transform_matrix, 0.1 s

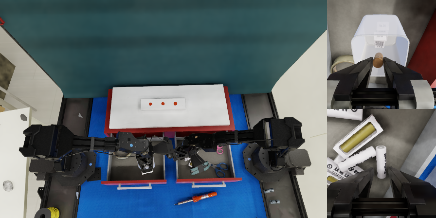R 37 -70 24, -7 11 -99, -39 91 12, 22. L 6 120 103, -2 9 -100, -98 -21 0, 14. Camera -158 30 1012, 41 0 -91, -2 -100 0
right matrix: -0.918 -0.391 -0.069 0.037 -0.397 0.912 0.105 -0.070 0.022 0.124 -0.992 0.024; gripper: 0.022
left matrix: 0.205 -0.979 -0.020 0.006 -0.975 -0.205 0.089 0.120 -0.091 0.001 -0.996 0.103; gripper: 0.014

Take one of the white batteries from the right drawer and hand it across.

right gripper: 0.021
left matrix: 0.202 -0.979 -0.021 0.005 -0.975 -0.203 0.091 0.120 -0.094 0.002 -0.996 0.095; gripper: 0.007
